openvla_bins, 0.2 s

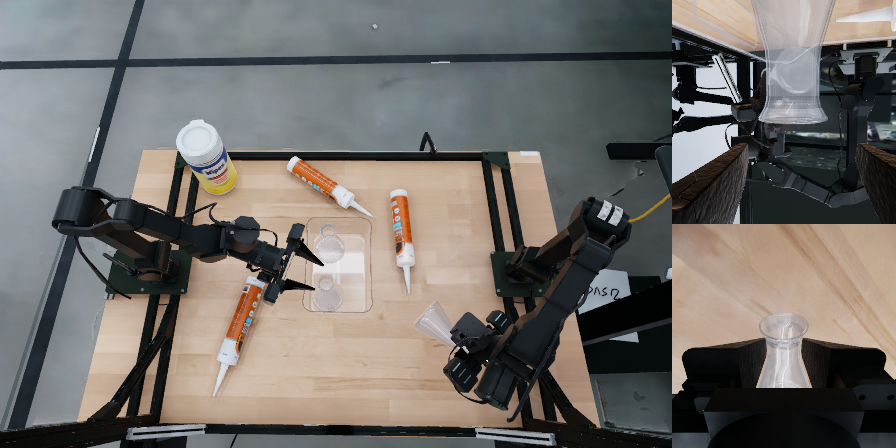R 290 286 894, -23 28 93, -72 60 -36, 32. L -48 116 886, 92 38 10, 32 -87 37, 55. Camera 1029, -1 -39 -92

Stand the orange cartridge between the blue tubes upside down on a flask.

115 121 118 106 130 146 0 128 107 125 136 118 136 253
